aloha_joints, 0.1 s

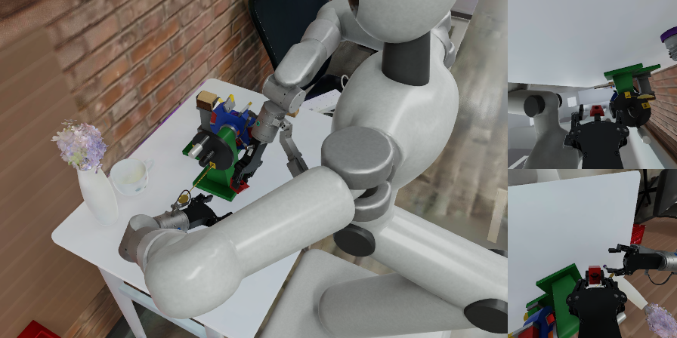R joints 71 27 -92 -119 -27 16 63, 305 79 141, 22 41 -89, 15 88 45, 26. L joints -84 58 127 -83 128 37 53, 328 158 109, -17 -85 -49, 96 -26 12, 63. Camera -76 710 983, 32 -60 -73, -88 -47 0
[-1.463, 1.012, 2.214, -1.457, 2.233, 0.642, 0.925, 0.89, 1.241, 0.476, -1.612, -2.068, -0.467, 0.275, 1.098, 0.37]

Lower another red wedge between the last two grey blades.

[-1.463, 1.012, 2.214, -1.457, 2.233, 0.642, 0.926, 0.92, 1.360, 0.537, -1.515, -2.106, -0.320, 0.180, 1.240, 0.00]
